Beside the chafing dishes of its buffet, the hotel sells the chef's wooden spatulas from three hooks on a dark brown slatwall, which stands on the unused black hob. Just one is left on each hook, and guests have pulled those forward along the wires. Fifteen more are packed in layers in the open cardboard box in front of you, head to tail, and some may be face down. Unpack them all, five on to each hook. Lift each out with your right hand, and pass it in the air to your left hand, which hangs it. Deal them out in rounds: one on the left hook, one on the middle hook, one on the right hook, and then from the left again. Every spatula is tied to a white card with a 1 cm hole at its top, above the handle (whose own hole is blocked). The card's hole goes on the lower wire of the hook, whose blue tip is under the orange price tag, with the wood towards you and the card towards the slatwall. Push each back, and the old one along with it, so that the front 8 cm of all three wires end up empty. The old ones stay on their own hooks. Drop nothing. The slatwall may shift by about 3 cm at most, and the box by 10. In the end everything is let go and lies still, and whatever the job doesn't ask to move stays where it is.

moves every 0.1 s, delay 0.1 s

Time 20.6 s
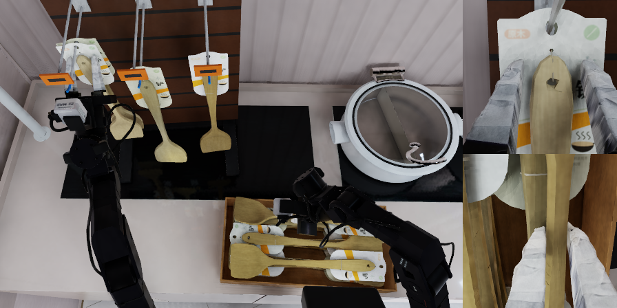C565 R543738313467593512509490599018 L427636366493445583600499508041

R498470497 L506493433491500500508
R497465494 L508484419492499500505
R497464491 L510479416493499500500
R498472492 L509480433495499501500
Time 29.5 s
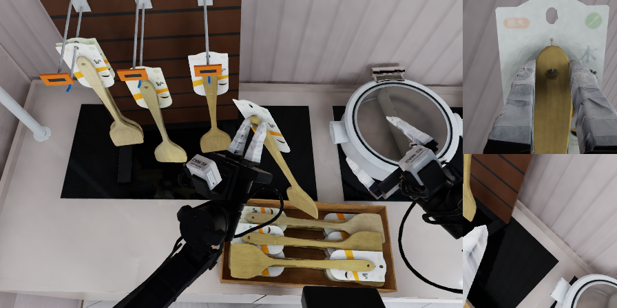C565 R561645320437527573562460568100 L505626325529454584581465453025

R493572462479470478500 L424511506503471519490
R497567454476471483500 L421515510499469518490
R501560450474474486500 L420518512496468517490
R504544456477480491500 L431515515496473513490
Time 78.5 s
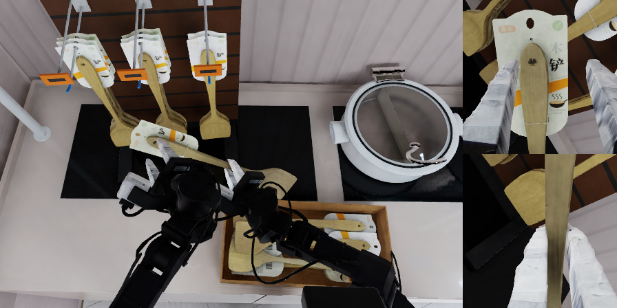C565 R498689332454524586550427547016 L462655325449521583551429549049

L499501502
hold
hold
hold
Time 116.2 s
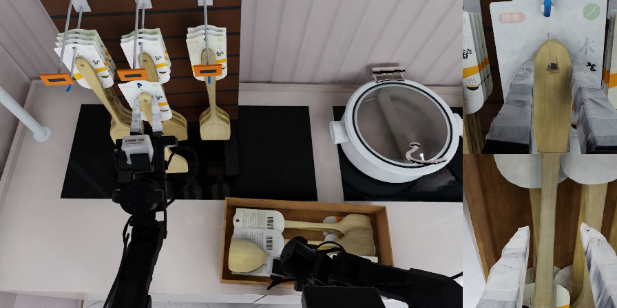C565 R541737283479594527510475596041 L461636343493463593600501508026

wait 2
R500508501 L499502502500500500507
R500516502 L499504505
R501523503 L499506508499500500516
R502525504 L499507511499500500516
R502521504 L497504520500499500510
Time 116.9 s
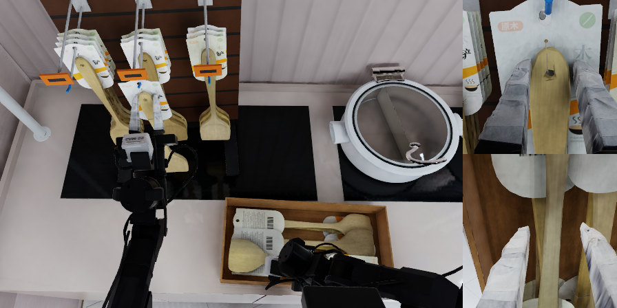C565 R541743283478594528511474596041 L460637345493462592600501508035

R502516503 L495504529501499499500
R501508503500500500491 L494504539505499500500
R501504502500500500491 L493506545508499501500
R501501502500500501464 L493510546509499501500
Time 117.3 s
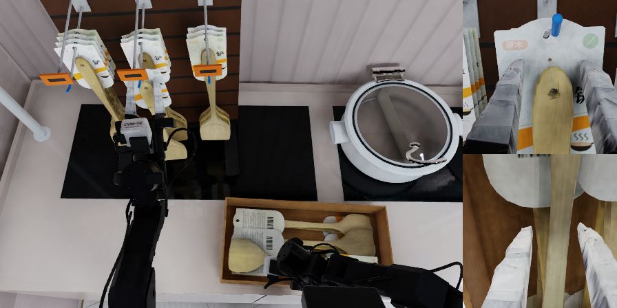C565 R541749284479594528511474596032 L459632355492451587600500509041

R501501501500500500468 L494512545509499501500
R501500501500500500483 L496514537505499501500
R501500501500500500483 L497514530
R501500501500500500483 L498511519
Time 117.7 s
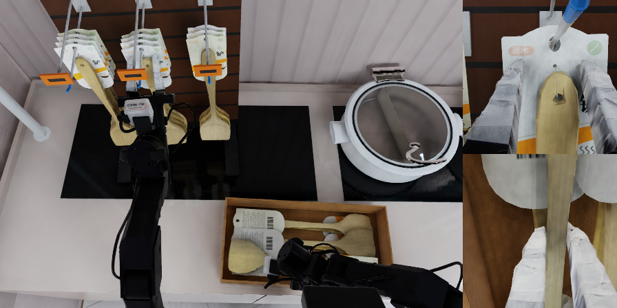C565 R541749284478594528511474596018 L457633366492442581600499510041

L499508511
R501494501 L500508496496500500500
R501489501 L502508483494500500500
R501478502 L505503457492500499509
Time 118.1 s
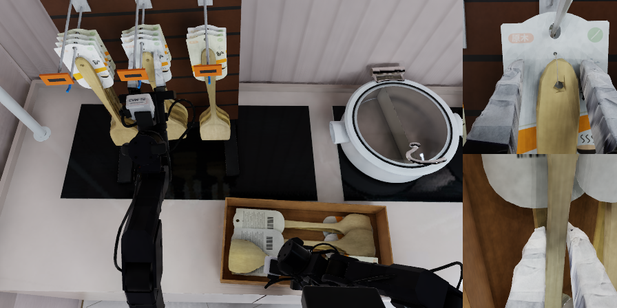C565 R541749284479594527511475596018 L457636368492445583600500510041

R498467504 L508493434492500499509
R496460507 L510484420493500499505
R496460508 L511479416493500499500
R497469508 L509481432495500499500
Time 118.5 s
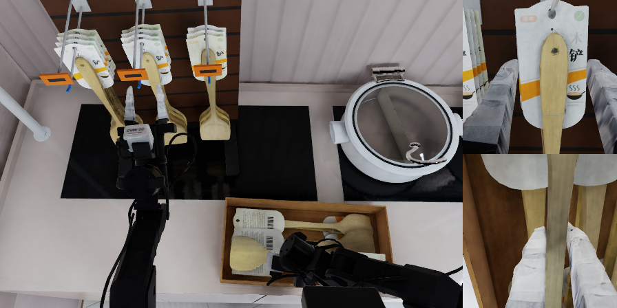C565 R542738285480594526510475596018 L459638348491458590599500510049

R497477507 L507482448498501499500
R498488504 L504490472
R498495502 L502498489
R498498500 L501502498
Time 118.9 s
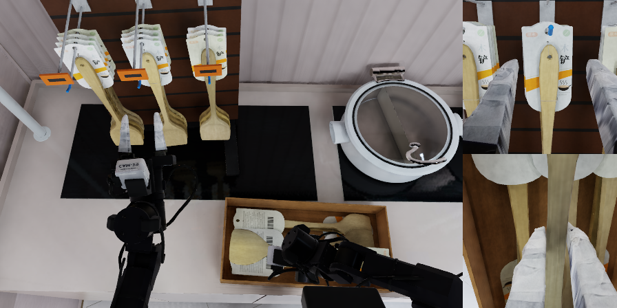C565 R542731287479594527511474596018 L461632331491460591600499509049

R498498500 L500505500
R498497500 L501505501
R499497500 L501504501
L500502500
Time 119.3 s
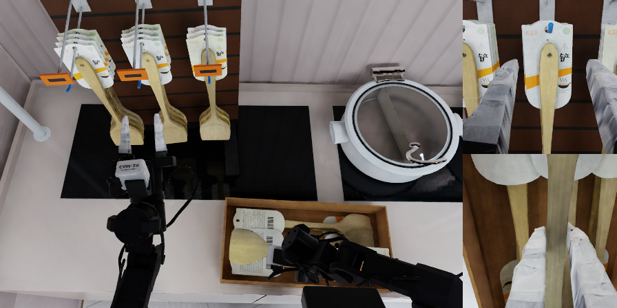C565 R542731288479594528511474596018 L461633331491461592600500510049

L500501500
hold
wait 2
R498494504501503502490 L500501500500500498500
R496487508503505505490 L500501500500500497500
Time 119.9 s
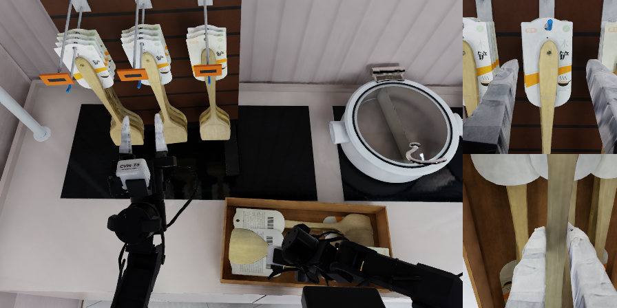C565 R541730288479594528511474596018 L461633332491462592600500510049

R491472516507510511490 L502501499500500493500
R488459524510514516490 L502501499501500489500
R485445531513518522490 L505502498501502487500
R486438536513522526490 L506503497501502485500
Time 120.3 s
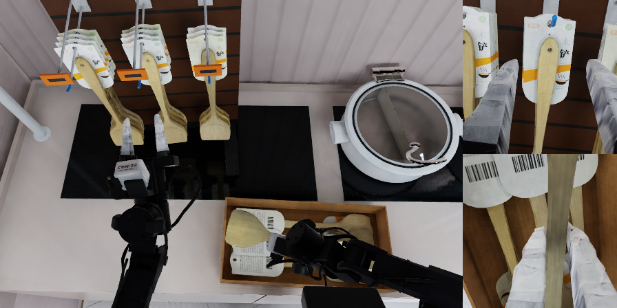C565 R538720294471587540530468590018 L461634331486463592599488510049

R487434538513524529490 L508504496502503482500
R489432540513525531490 L510504495502504481500
R490434541513525533490 L512506495502505480500
R491435543512526535490 L514506494503506478500
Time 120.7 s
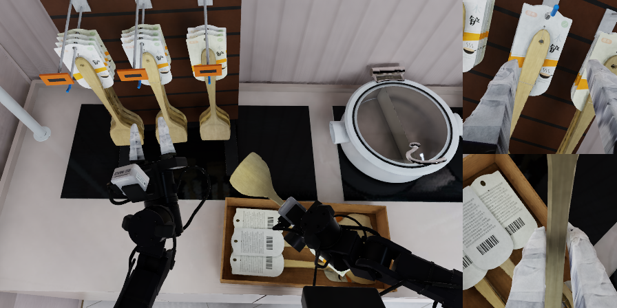C565 R533695310460562567570474566018 L463636330479466592593463507049

R493442542511526537490 L516508493504507477500
R493446542511526539490 L518509492504507476500
R493460539510524539490 L519512492503507476500
R493467537510523539490 L521512493503508475500
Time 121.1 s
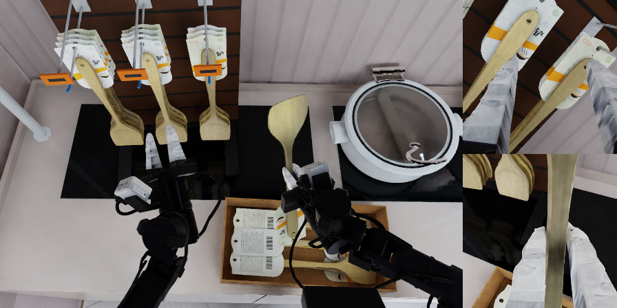C565 R531671327466528590594512532018 L468640327475470592575433499049

R495475531509522540490 L521514494504508475500
R496480526509520541490 L521515494504507475500
R498486518510518542490 L521518496502505475500
R500488512510517543490 L522520498501505476500
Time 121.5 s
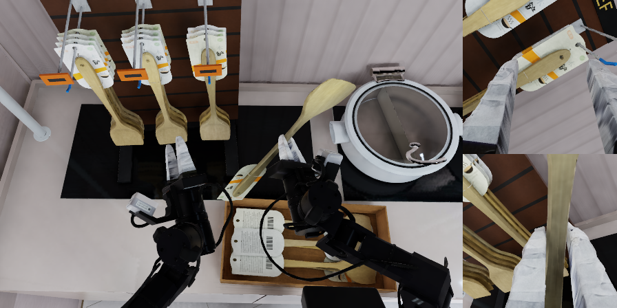C565 R530661338488501599578562509018 L474645324472475593544411489049

R503491502509514542490 L522520500501503478500
R504490494510512542490 L520521501501501479500
R505489488508509538490 L519520503501500482500
R507488485507506535490 L517519504499499485500
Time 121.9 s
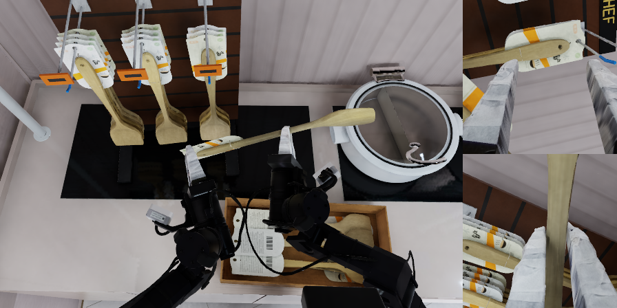C565 R531659340513489598533594507018 L480652323467483593512402486049

R507489486505504524490 L512514504499499490500
R505491490504502516490 L509508503500499494500
R502495495502501508490 L504504501500499497500
R500498498501500503490 L503502501
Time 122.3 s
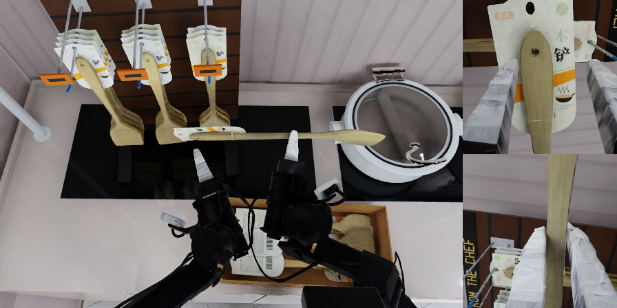C565 R534655335523488597503599512018 L484657323463488592500401487049

hold
hold
hold
hold
hold
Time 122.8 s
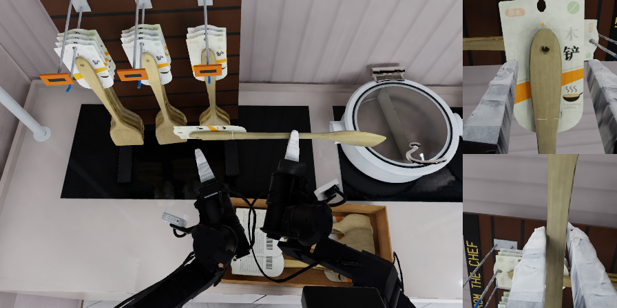C565 R534655335523487597503599512018 L484657323463489592500401488049

hold
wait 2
L497502509500499498500
L493504519501498496500
L493503522
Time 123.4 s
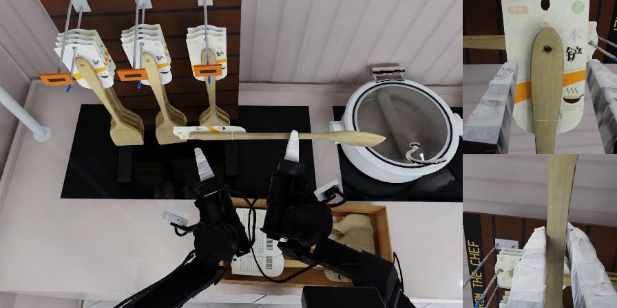C565 R534655335523487597502599513018 L484657325462489592495401487049

L496501521
L498500517499499501492
L498500514499500501492
L498500509499500501495
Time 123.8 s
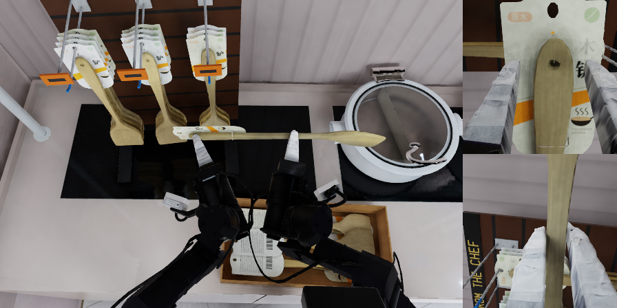C565 R534655335523487597502599513018 L483657332461490592495401487045

L498500506
L499500503500500501460
L499500502500500501460
L499501501500500500473
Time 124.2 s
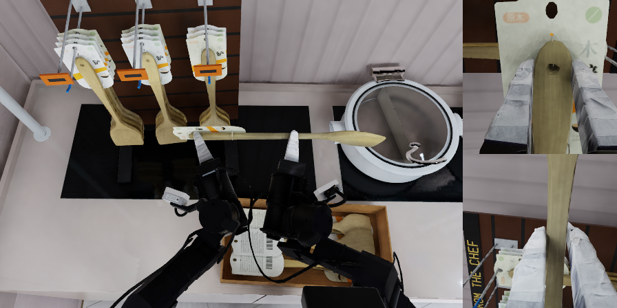C565 R534655335523487597503599512018 L483657334461490592495401487026

L499501501500500500475
L499502501500500501475
L499501501500500501475
hold
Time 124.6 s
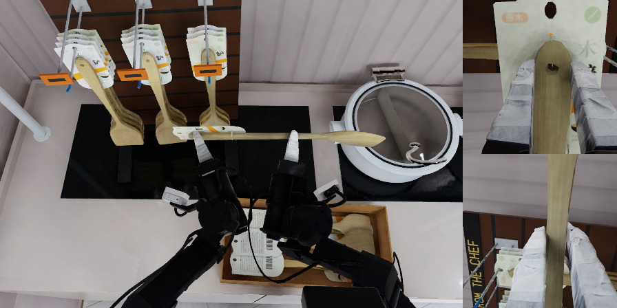C565 R534655335522487597502599513018 L483657334461489592495401486026

hold
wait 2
R501500500500500500533
R501500500500500500533
R500500500500500500525
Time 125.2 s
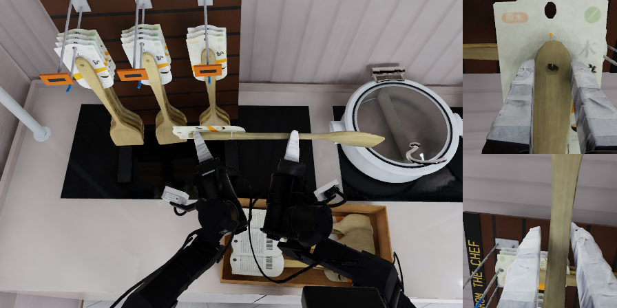C565 R534655335523487597502599513034 L482657334462489592496401487026

R499502500499500499506 L500498499
R499502500 L500497499
R498502500 L500498499
R499502500 L500498499
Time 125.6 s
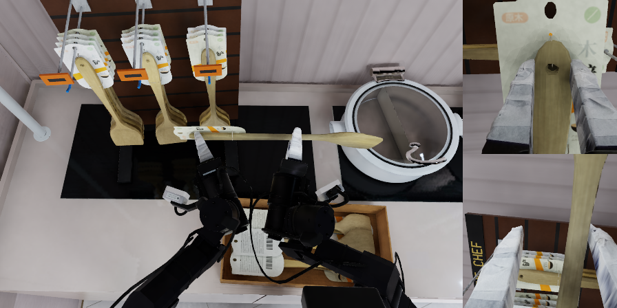C565 R534654335523487597501599513049 L483658335462490592497401488026

R500501497 L500498499
R501501493
R503499487501500497500 L498498500500498500490
R507496482501499495500 L497498500500497501490
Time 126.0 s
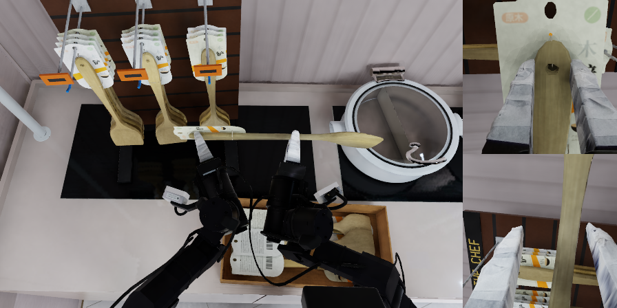C565 R534655333522487597503599513049 L483658335461490592497401488026

R505489494503494480500 L488497502498490504490
R501481507504489465500 L479497503496483506490
R502485516502487457500 L477497503494481508490
R501491518501486454500 L480498501493483509490
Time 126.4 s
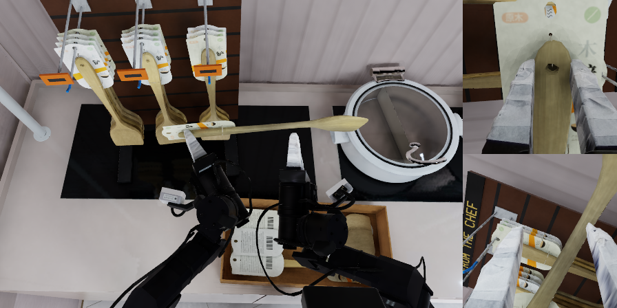C565 R533649332499477597541589521049 L475655334445489583507401492025

R500500510499485453540 L486496499492489510490
R501506504498484454540 L490494496491494511490
R504507493499483454537 L496488491492500515490
R508505486501482456517 L500481487493506518490
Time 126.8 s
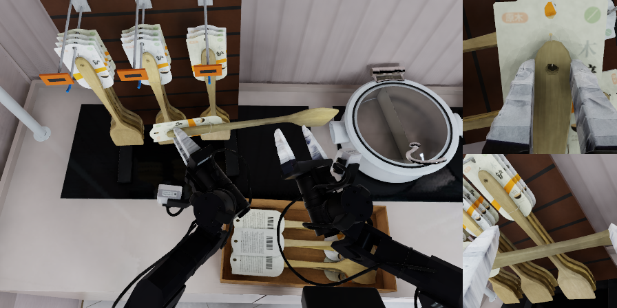C565 R531650334467489594579551534089 L472653334438489578524403505025

R512504477503480458507 L506478483494512521490
R516504473505479459500 L511477481494514524490
R521511469504476461500 L516477480495515527490
R525519467503474462500 L520480482495515530490
